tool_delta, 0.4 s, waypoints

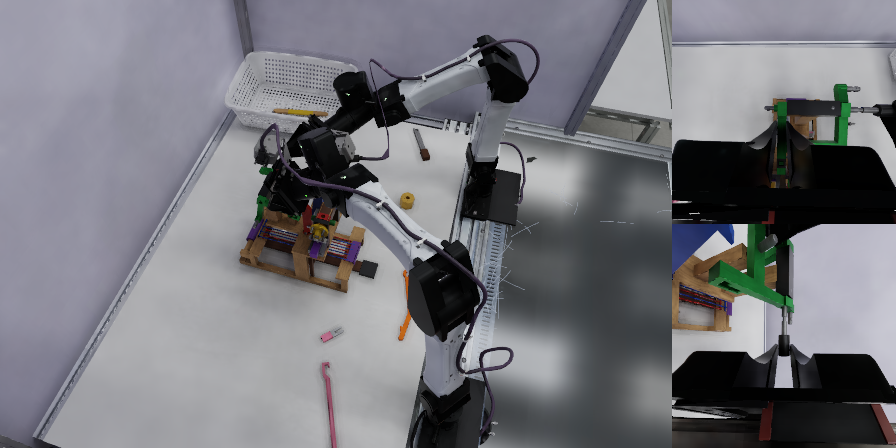R -108 830 778, -80 25 -55, -36 -92 11, 16. L -136 831 634, -82 51 26, 30 0 95, 12. Camera 1074, -1 82 57, 100 1 0

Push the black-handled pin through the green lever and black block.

R507501509500500500484 L500500500500500500488
